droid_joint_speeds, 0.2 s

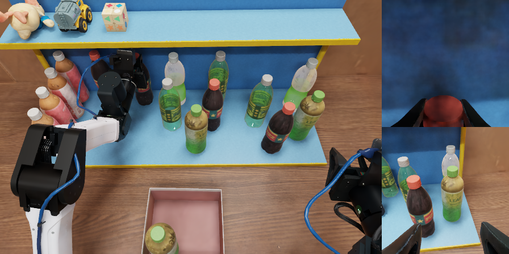R joints -34 35 34 -18 -27 -8, 263 -334 280, 95 -10 -28, -10 -99 0, 51. L joints -10 132 85 52 0 1, 642 143 213, 98 -16 8, -16 -99 0, 28. Camera 24 -21 741, 56 0 -83, -2 -100 -1

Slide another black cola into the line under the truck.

[0.00, 0.00, 0.00, 0.00, 0.00, 0.00, 0.45, 0.04, -0.31, -0.57, 0.29, -0.08, 0.01, 1.00]
